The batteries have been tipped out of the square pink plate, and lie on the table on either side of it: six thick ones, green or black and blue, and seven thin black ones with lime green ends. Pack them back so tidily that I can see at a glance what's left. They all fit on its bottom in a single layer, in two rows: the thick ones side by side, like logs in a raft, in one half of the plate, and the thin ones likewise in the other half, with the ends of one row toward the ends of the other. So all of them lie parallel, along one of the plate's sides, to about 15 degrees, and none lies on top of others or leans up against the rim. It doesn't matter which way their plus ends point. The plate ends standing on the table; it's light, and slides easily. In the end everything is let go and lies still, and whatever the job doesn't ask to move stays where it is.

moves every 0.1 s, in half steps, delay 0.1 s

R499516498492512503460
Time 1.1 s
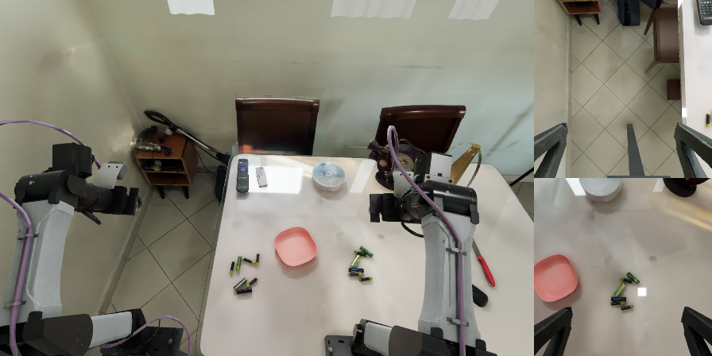C550 R582646348503587550600499496089 L404648353500588548600503496090

R496534495485522505460
R494562494477532506460
R492586490473536507479
R497568491479530505488
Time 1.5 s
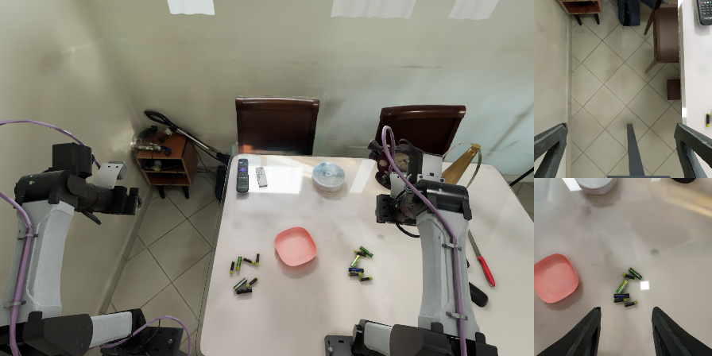C550 R581651348505590543599500488036 L404648353500588548600503496090

R500566494482532504500
R500564500486532503500
R498562501488528502500
R498570501487528504500
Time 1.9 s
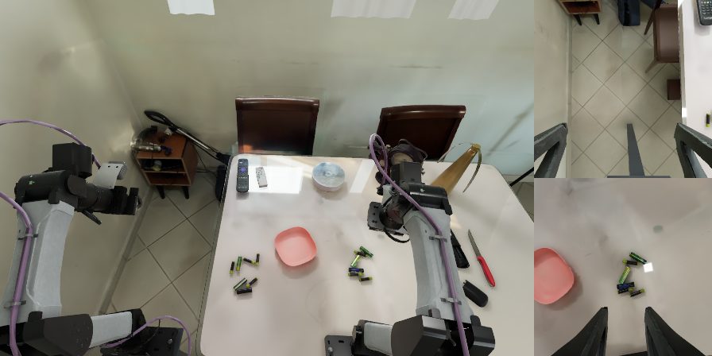C550 R580661346507594533597501476029 L404648353500588548600503496090

R499574503487530504500
R498570501489528504500
R496576501487528504500
R494578502487528504500
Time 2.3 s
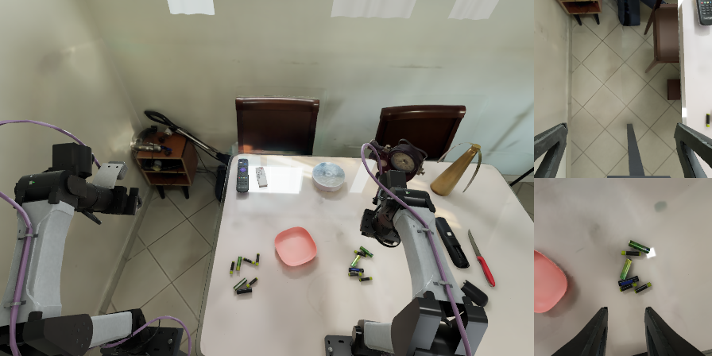C550 R580674345508597522593501464029 L404648353500588548600503496090

R494576502487528504500
R498582501487530506500
R504584501489532506500
R506582498490532508500
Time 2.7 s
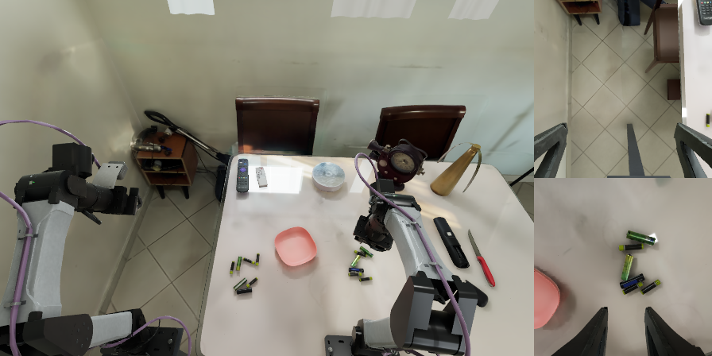C550 R579688344507599512587500451029 L404648353500588548600503496090

R504558501494524506500
R503548503494524508500
R499542503492524509500
R497544499489524510500
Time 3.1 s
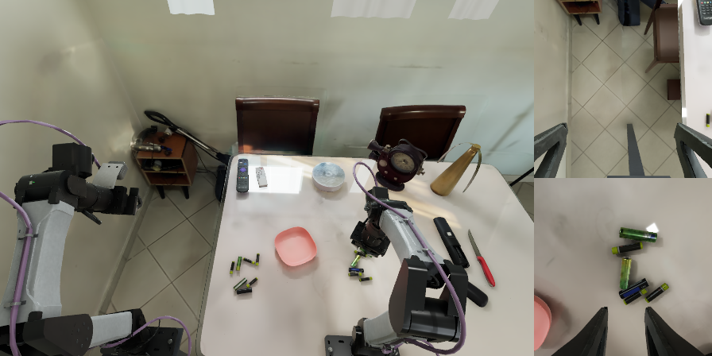C550 R579697344506600507582499443029 L404648353500588548600503496090

R496540493489522510500
R497532492492516509500
R497526492496510506500
R497526492495506504500
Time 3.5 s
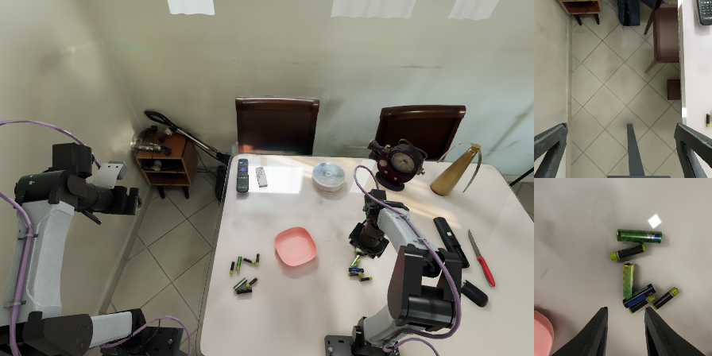C550 R579703345503600504576500435029 L404648353500588548600503496090

R497526492495504504500
R497522491495504504500
R497520491497504503500
R499522492
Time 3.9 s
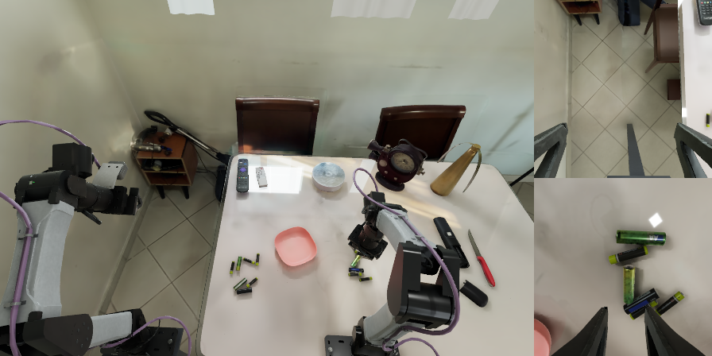C550 R579706345503600504576500435029 L404648353500588548600503496090

R499518492496504501500
R499512492494504502500
R499508492494504502500
R499508490495504504500
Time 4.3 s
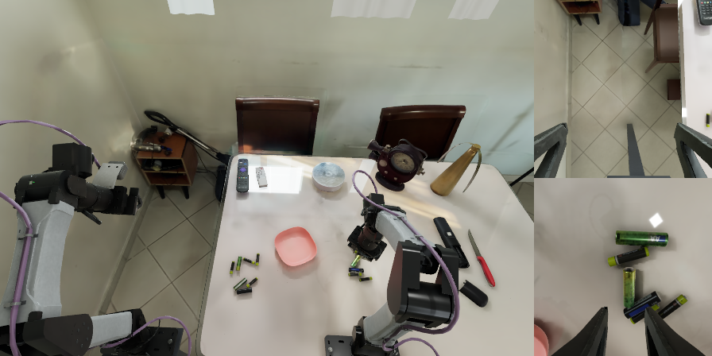C550 R579707345502600504575501434029 L404648353500588548600503496090

R497506491495502504500
R499506490495502504500
R499506490
R499504492
R497502492
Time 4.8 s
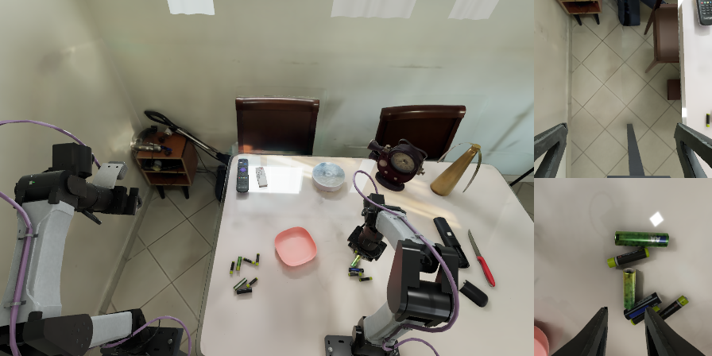C550 R579708345502600503575501434029 L404648353500588548600503496090

R498502494
R498500494
R499500496
hold
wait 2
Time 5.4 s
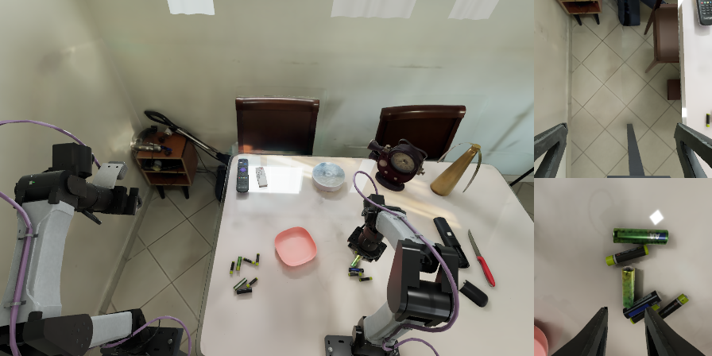C550 R579708345501600503575501433029 L404648353500588548600503496090

hold
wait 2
R497516497502498499500
R492530494502496499500
R489540493502494499500
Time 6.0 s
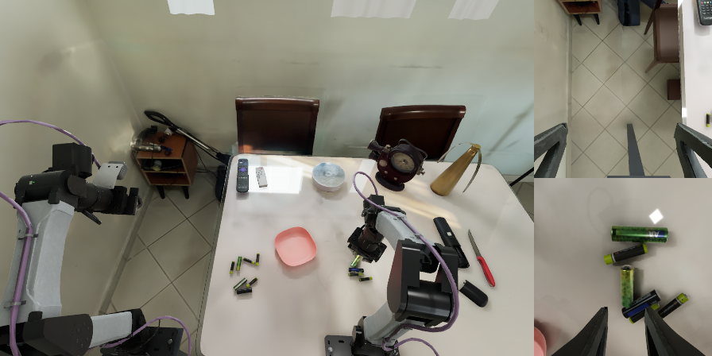C550 R579709343501600501575500433029 L404648353500588548600503496090

R493528504506496498500
R497522516508496497500
R498518520509496497500
R499520517508496497500
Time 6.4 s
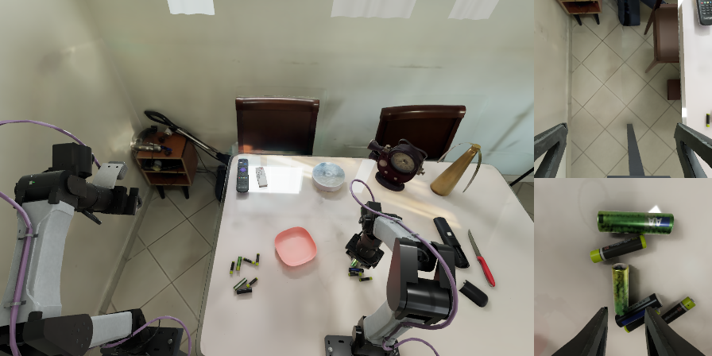C550 R578714341501600500575499434029 L404648353500588548600503496090

R498520513506496498500
R500518513506498498500
R503516514506498498500
R504516511506500498500
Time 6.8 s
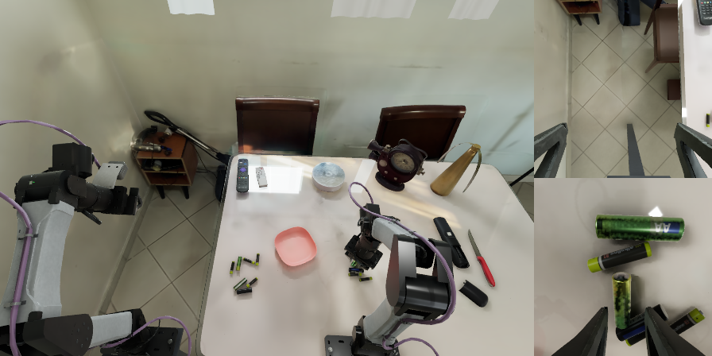C550 R578718341501600500575500434029 L404648353500588548600503496090

R504510511
R504506511
R501502510
R501500510
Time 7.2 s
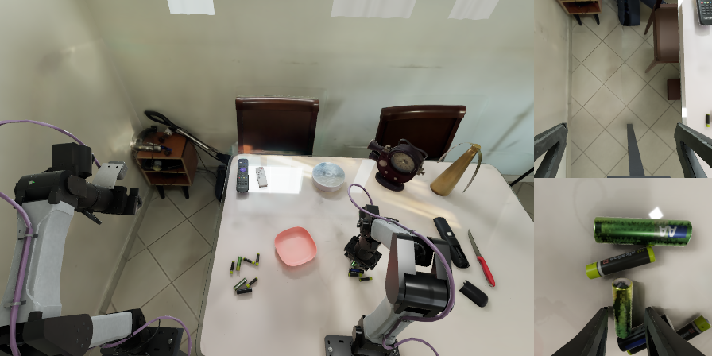C550 R578719342501600501575500434029 L404648353500588548600503496090

R501500508
R501500508
R500500506
R501500504
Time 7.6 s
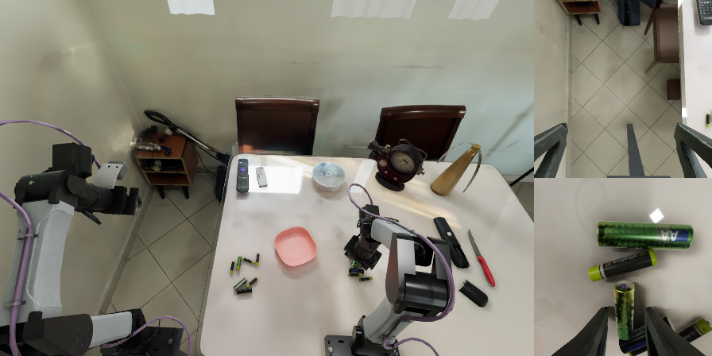C550 R578719343501600502575501434029 L404648353500588548600503496090

hold
hold
hold
R503500501500500500480
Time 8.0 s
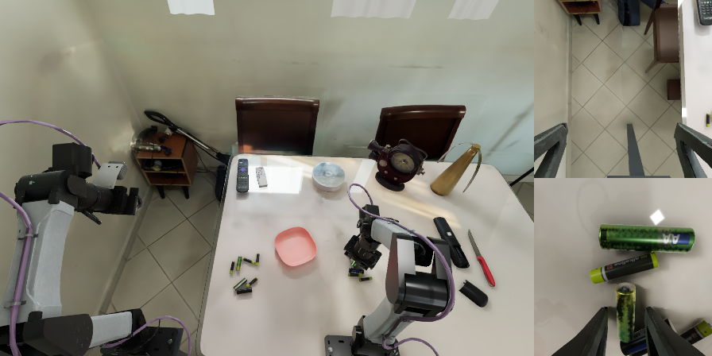C550 R578719343501600503575501434029 L404648353500588548600503496090

R502500499500500500480
R500500500500500500490
hold
hold
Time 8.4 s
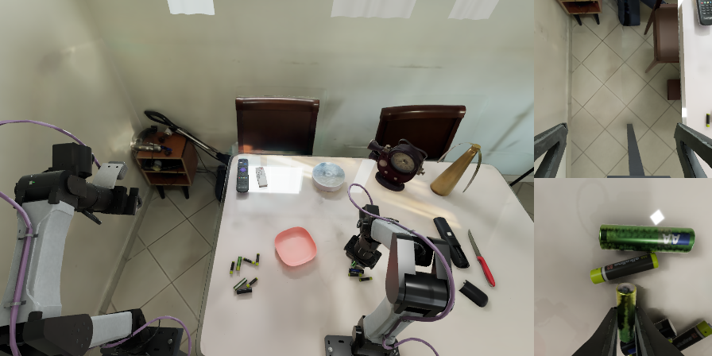C550 R578719343501600503575501434013 L404648353500588548600503496090

hold
R503484508504500499505
R503468516506500500500
R503436514506500500500
R502404512506498500500
R486400509504482499500
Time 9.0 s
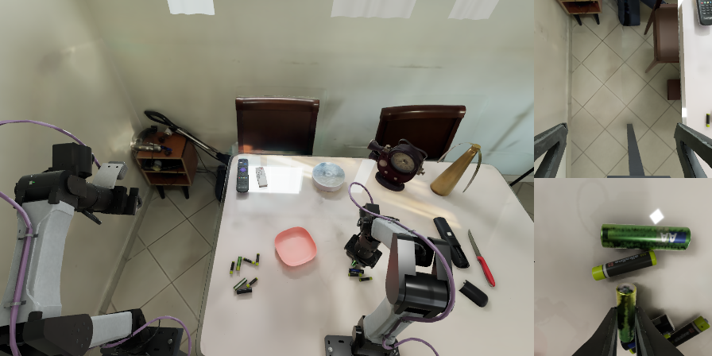C550 R579716343501600503575501434013 L404648353500588548600503496090

R468412500498466501500
R446440495492452501500
R430456498490444501500
R426466506494444500500
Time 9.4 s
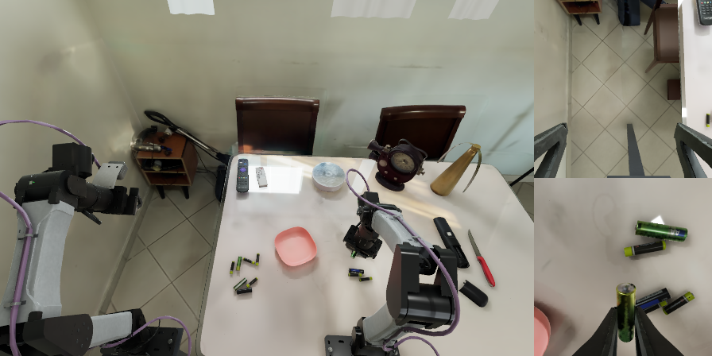C550 R574705346501600504584501446013 L404648353500588548600503496090

R427476514496444501500
R427486516496444501500
R427492516496444501500
R427492521496444501500
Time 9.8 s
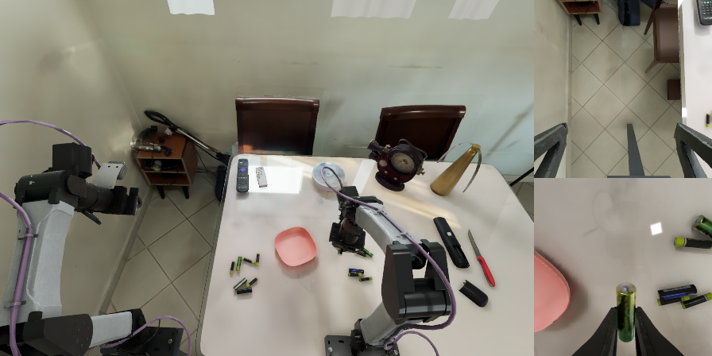C550 R561703348500600502596500472013 L404648353500588548600503496090

R425490521498444501500
R424490524498444501500
R423490522498444501500
R424490519498444501500
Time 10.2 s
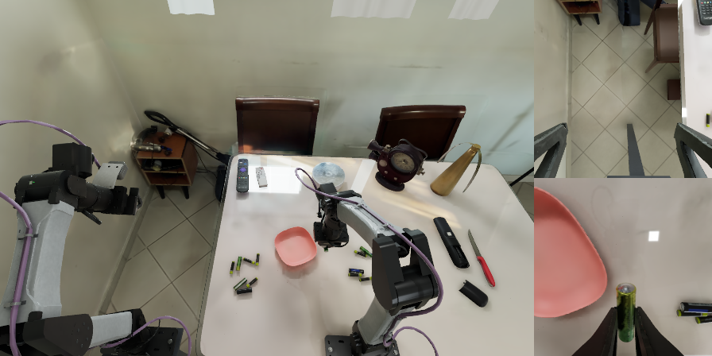C550 R549703351500600501600500500013 L404648353500588548600503496090

R432490517498446501500
R451490510498460501500
R461494509497458499500
R465498508496458499500
